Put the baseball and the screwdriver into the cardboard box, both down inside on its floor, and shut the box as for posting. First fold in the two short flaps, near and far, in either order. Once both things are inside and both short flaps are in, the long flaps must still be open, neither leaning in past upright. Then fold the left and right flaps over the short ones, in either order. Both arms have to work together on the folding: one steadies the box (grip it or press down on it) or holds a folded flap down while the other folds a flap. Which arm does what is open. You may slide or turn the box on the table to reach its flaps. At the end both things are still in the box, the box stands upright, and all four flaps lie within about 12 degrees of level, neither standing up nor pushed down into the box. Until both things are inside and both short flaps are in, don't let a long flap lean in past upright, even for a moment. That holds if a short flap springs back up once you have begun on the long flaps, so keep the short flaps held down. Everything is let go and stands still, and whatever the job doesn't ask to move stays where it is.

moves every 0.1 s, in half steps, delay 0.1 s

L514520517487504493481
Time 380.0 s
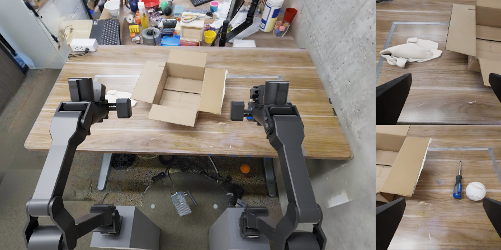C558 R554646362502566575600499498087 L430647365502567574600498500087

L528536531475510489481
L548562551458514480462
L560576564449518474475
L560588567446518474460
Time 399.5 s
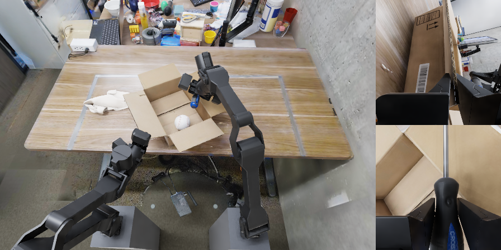C558 R501677402476585548590538478021 L456679353524527593533407519003

R378492499504500521500
R407492499504500516500
R435492500503500511500
R470490501503500506500
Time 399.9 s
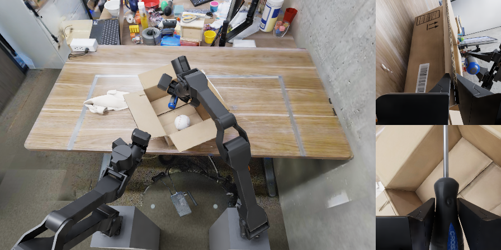C558 R481678401467581549586547479021 L456679353524527593533407519003

R490492501
R501496501
R500494500
R500494500
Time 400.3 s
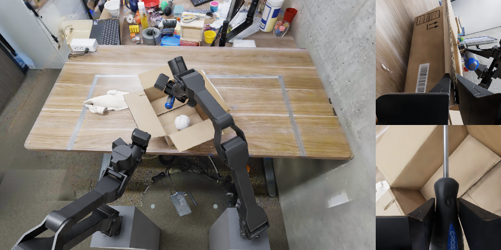C558 R481678402467581549585548479021 L456679353524527593533407519003

R500492500
R500494500
hold
hold
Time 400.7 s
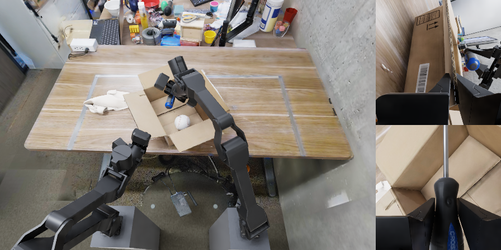C558 R480677402467580549585548479021 L456679353524527593533407519003

hold
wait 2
R500522506499502496500
R500544511497502491500
R500566514497502486500
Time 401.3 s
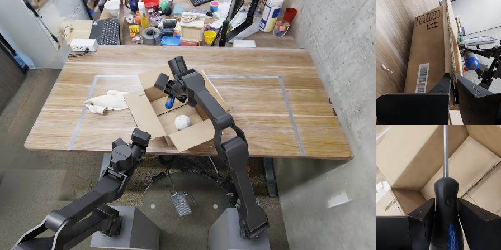C558 R481680402469581549586546478021 L456679353524527593533407519003

R501578516497504483500
R501582513493502487500
R499578507490500490500
R500566503490500493500
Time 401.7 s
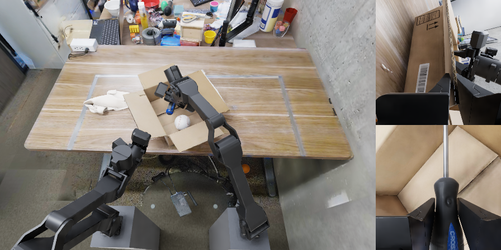C558 R481696404477586546590537476021 L456679353524527593533407519003

R501552501493500496500
R500538503496500499490
R500532500496500499504
R500516500
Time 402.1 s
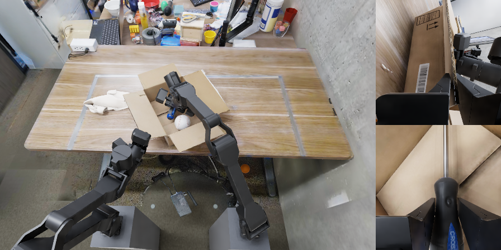C558 R481705404479588542591534474021 L456679353524527593533407519003

R500508500
hold
R500500500500500500490
hold
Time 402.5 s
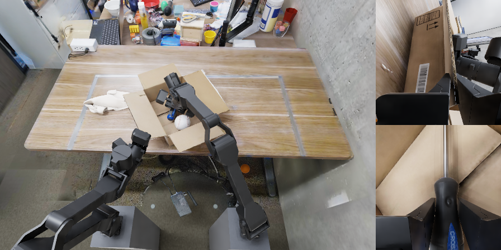C558 R481705404479588542591533474021 L456679353524527593533407519003

R500500500500500500504
R499500499500500500517
R500500500500500500517
R501472499504500501511
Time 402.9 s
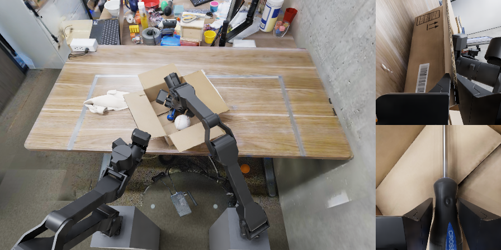C558 R481705404479588542591533474041 L456679353524527593533407519003

R501444496507500504500
R504406496513502507500
R501390493516500507500
R506384489517498506500
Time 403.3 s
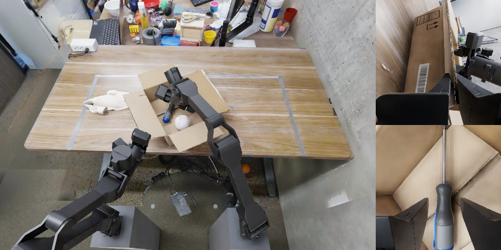C558 R481689404476584549589539477035 L456679353524527593533407519003

R510386485517498506500
R527414462520494500500
R540440444523490495500
R553478428521486487493
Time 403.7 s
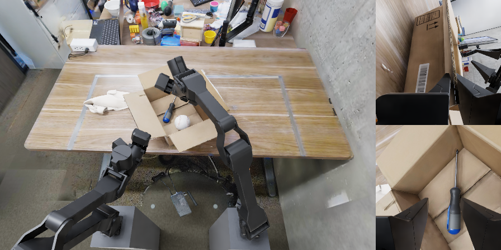C558 R485671398472576558589543486035 L456679353524527593533407519003

R556494423521484485493
R564506409523484480490
R569506401524482479500
R573506397526480478490
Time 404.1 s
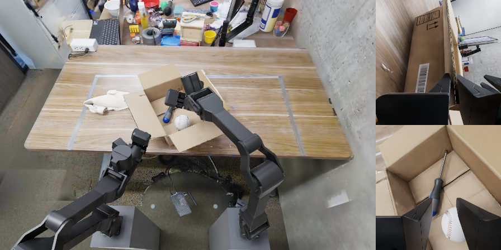C558 R498669380473570567594533504017 L456679353524527593533407519003

R573506394527480479500
R574506393527480479490
R576506394526480478500
R576504394526480478494
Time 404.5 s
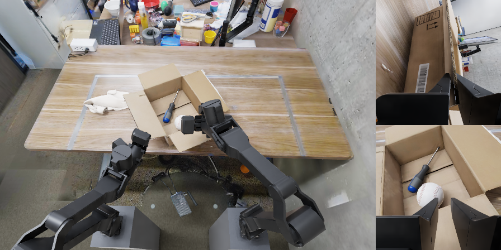C558 R513669359472560575596517523004 L456679353524527593533407519003

R574502393527480479500
R559530414521482482492
R546556435517486486500
R520584472509492492500
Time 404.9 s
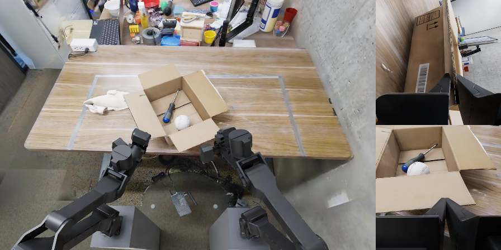C558 R525673341468552579593501537000 L456679353524527593533407519003

R501598501504498496500
R487576524
R484548535
R481524541
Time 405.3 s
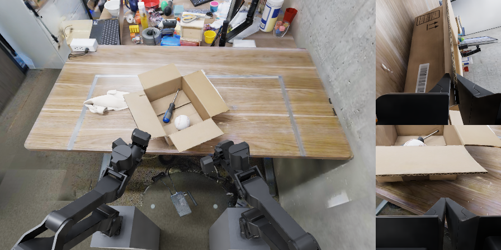C558 R524688344468551580592499538000 L456679353524527593533407519003

R480518542
R481494535
R484474530
R487442527
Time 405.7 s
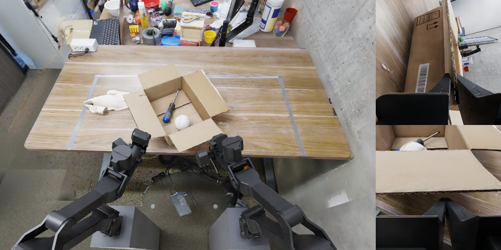C558 R520687351468551580592499538000 L456679353524527593533407519003

R489422525
R481418535501498501500
R476428547
R470446563
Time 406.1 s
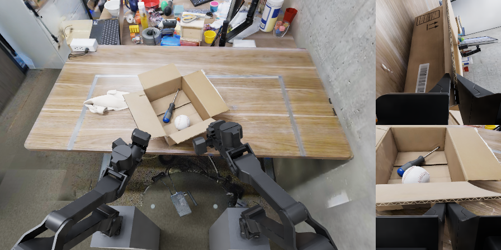C558 R517673359467551580592499539000 L456679353524527593533407519003

R463460573
R461486578499498499500
R460506579496498499500
R466536570490494496500
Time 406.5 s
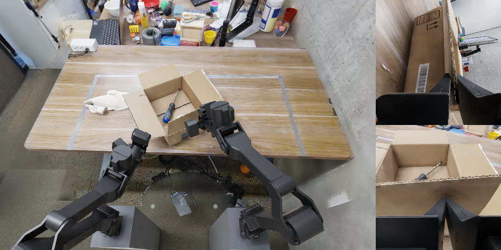C558 R509670374466552579592499540000 L456679353524527593533407519003

R471556562487492493500
R488568537482488490500
R501570516480486489500
R506550503487490493500
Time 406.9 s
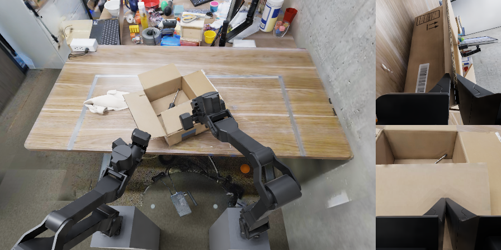C558 R506682382464562569589499546000 L456679353524527593533407519003

R501532499494496497500
R500516497
R500510500
R500506500
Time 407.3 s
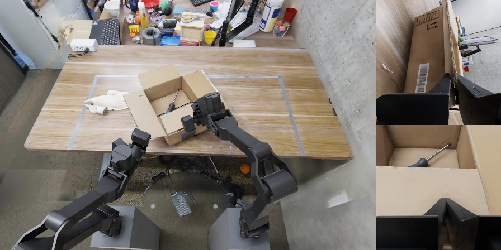C558 R506684382463563568587499548000 L456679353524527593533407519003

R499508499
R501508499
R501508499
R501508499
R500508497
R501506499
R500508497
R500508497
R500508497
R501508499
R499506499
R499508499 L500500500499500501519
R500506500 L500500500500500500520
R501506499 L485490490500500500527
R500506500 L466488477499500501507
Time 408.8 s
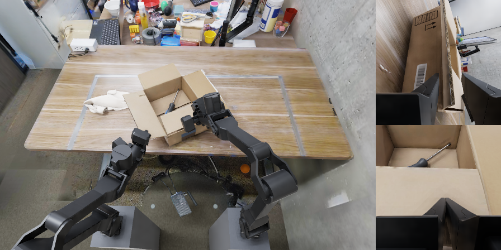C558 R506684382463563568588499548000 L455677353524526594532407517027

R499506499 L454482470499502501519
R501506499 L448478464499502501513
R501508499 L453452487499500501516
R501506499 L463430511499500501507
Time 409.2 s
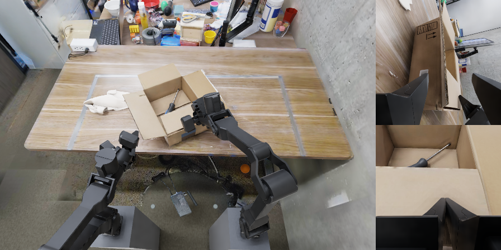C558 R506684382463563568588499548000 L445672348524528593533407519050

R501504499 L476418552500504506512
R501506499 L482432582496508513505
R499506499 L494460607496514518508
R500506500 L498494620490518521500
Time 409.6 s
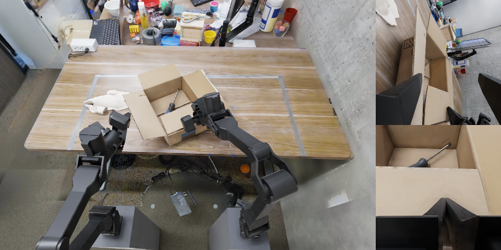C558 R506684382463563568588499548000 L442658363527530591539410519063

R500506500 L502506624490520524507
R503504500 L501502626491520525505
R501506499 L503504626491520525507
R500506497 L503502626490520524500
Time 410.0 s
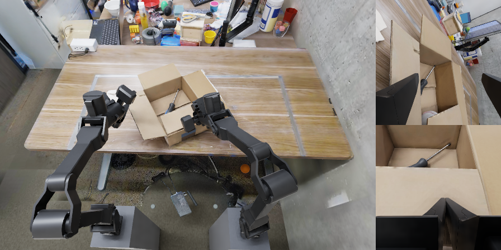C558 R506684382463563568588499548000 L443659388534541585556419517072

R500508497 L501502623491518523507
R499508499 L503502620491518523505
R501506499 L502504610493518521507
R501504499 L502504602491516520500
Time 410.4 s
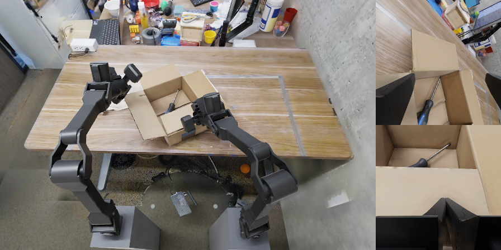C558 R506684382463563568588499548000 L443660412538551577570429513080

R501506499 L501516592491514517505
R499506499 L502528585491514517500
R499506499 L504558566491510511500
R501506499 L504580552490506507500
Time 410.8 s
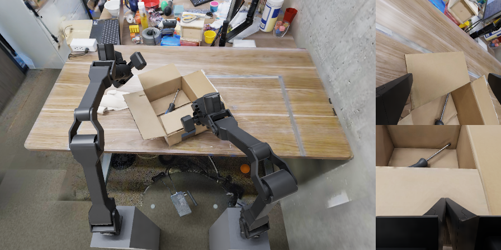C558 R506684382463563568588499548000 L444666429539559570578438509085

R501506499 L505576531493504501500
R501506499 L503562517
R499506499 L501532507
R499506499 L501516501
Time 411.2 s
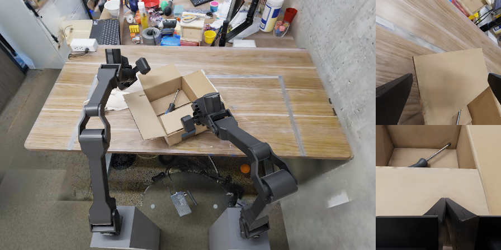C558 R506684382463563568588499548000 L445679434540561568578438510085

R499506499 L499504499
R501506499
R501504499
R499506499
R499504499
R501506499
R500506500
R501506499
R501506499
R501506499
R500506497
R500506497
R501508499
R500506500
R501506499
R500506497
R500506500
R499506499
R500504500
R501506499
R500506500 L514514509
R499506499 L527526516499502499500
R500506497 L534528520
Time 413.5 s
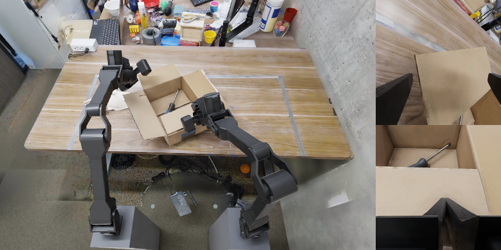C558 R506684382463563568588499548000 L447682435540562567578439509085

R501506499 L531528517500504500500
R500506500 L523496503508514514500
R501506499 L514470489515522524500
R501506499 L513450473520528531500
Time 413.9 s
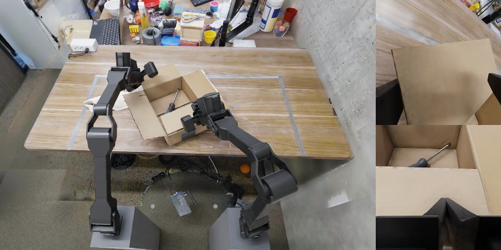C558 R506684382463563568588499548000 L452683435542563566583444500085

R500506500 L516442465521530533500
R499506499 L526446449520532531500
R501504499 L532450438520530528500
R501506499 L536462428515526521500
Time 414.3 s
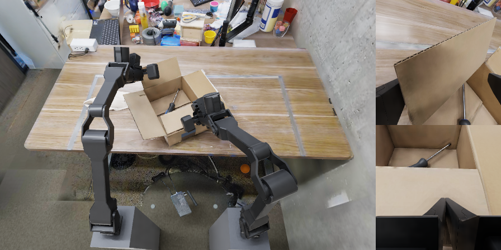C558 R506684382463563568588499548000 L457672426544562565590464474085

R500506500 L537476424511522517500
R500506500 L540496424504518513500
R500506497 L542512423499514510500
R501506499 L537538432493514513500
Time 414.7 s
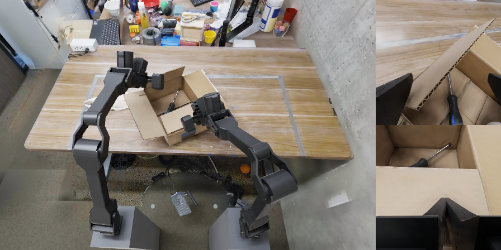C558 R506684382463563568588499548000 L465669411547564561588473460085

R501506499 L533556442490516515500
R501506499 L523562463494516517500
R499508496 L511562480496514516500
R499506499 L506544494499508510500
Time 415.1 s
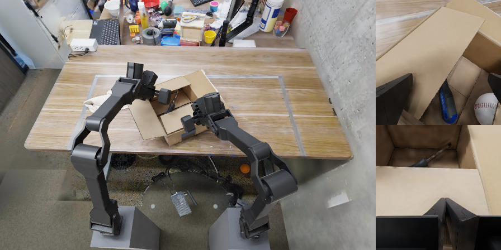C558 R506684382463563568588499548000 L470680402546571553585480451085

R501506499 L500530500
R501504499 L500516500
R501506499 L500508500
R500506497 L497506500
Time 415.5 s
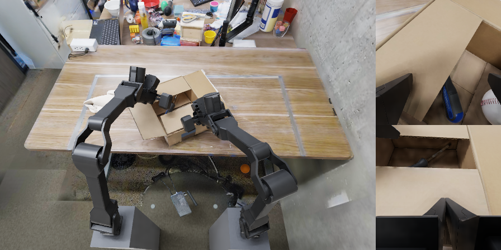C558 R506684382463563568588499548000 L470683402546571553585482450085

R499506499 L500506500
R501506499 L497506500
R500504497 L500506500
R501504499 L500504500
L500504500
L499506499
R499506499
R500506500 L500504500
R501504499
L500504500
R500506500
R499506499
R501506499 L501506499
R501504499 L501506499
hold
R499506499
R509482489
R520460478
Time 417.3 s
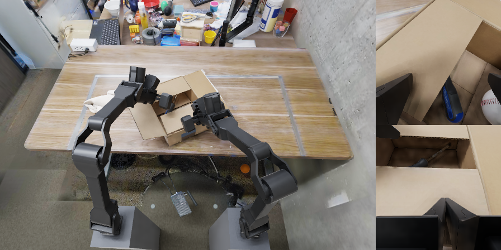C558 R506684382463564568588499548000 L470683402546571553585482450085

R550462476506502503500 L500506500
R575466485518504507500 L500504500
R603490491524506510500
R617504497528508512500 L500504500
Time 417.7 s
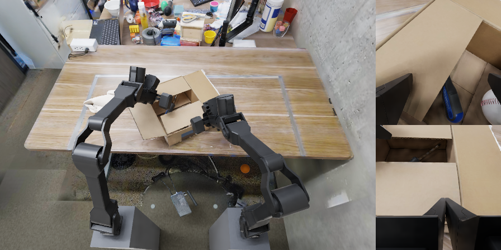C558 R521680377463558573589500545000 L470683402546571553585482450085

R616516501528510512500 L500504500
R609522502528510512500
R568548509518506507500 L500504500
R530574516511502503500
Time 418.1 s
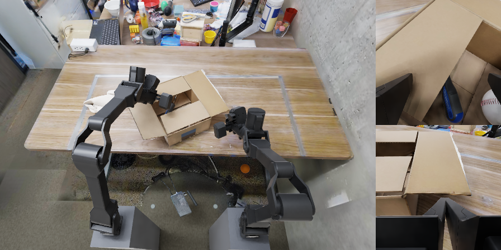C558 R541686378464542583592501539000 L470683402546571553585482450085

R497566531
R486546542501498501500 L500504500
R477522551
R478512552 L497504500
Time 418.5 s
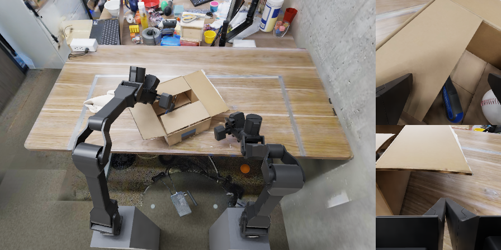C558 R539698385463542583592501540000 L470683402546571553585482450085

R484484538504500501500
R490460524 L500506500
R491430511 L500504500
R490412504504498501500
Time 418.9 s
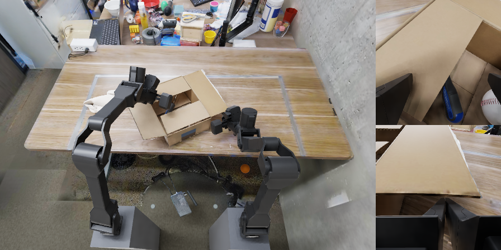C558 R537693390463541584592500540000 L470683402546571553585482450085

R477408494504496501500 L500504500
R462410487506492500500 L497504500
R448426478503486500500
R437440473503484500500
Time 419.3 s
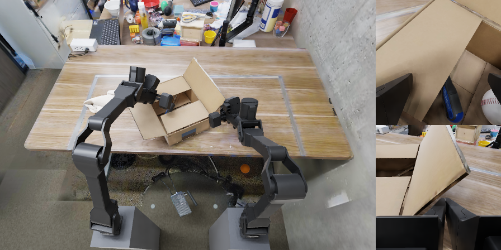C558 R530678388459540582590500545000 L470683402546571553585482450085

R425464467500480500500
R418486465497478497500
R425514470492478491500
R431536473487478490500
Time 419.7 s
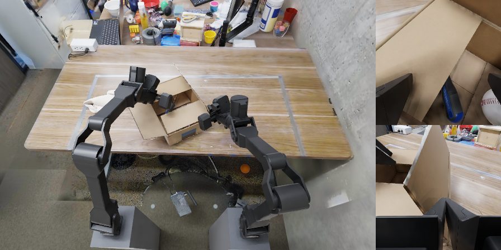C558 R515675381448543574582500557000 L470683402546571553585482450085

R456550484485484487500
R477558494483488486500 L501504499
R492540500489494491500
R496524501 L500504500
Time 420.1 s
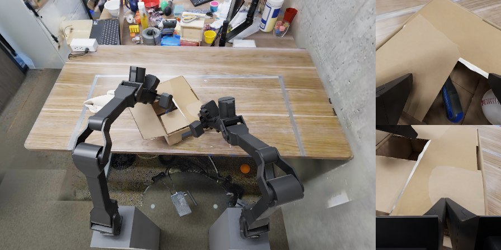C558 R509684379446554564576499565000 L470683402546571553585482450085

R499514501
R500510500
R501508499
R501508499
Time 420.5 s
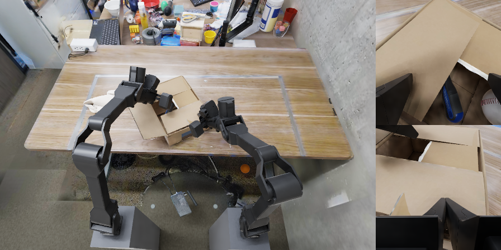C558 R508684380445553565576499565000 L470683402546571553585482450085

R499508499
R501508499
R500508497
R499508499
R501508499
R501508499
R499508499
R500508497
R501508499
R500510497
R500508497
R499508499 L492474489
R500508500 L482448481
R501510499 L463418466501492493495
R501506499 L452394460504486484495
R501508499 L442426456504468468483
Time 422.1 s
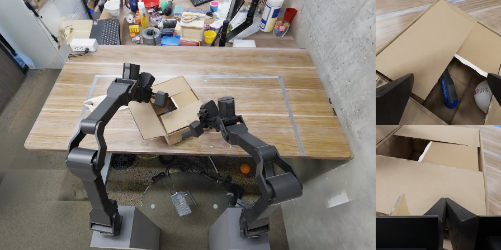C558 R508684380445553565576499565000 L464671396546571554587478455077

R500508497 L435462457505454456488
R499506499 L435486457505446451477
R501508499 L434486459506446449492
R501508499 L434488461506450446474
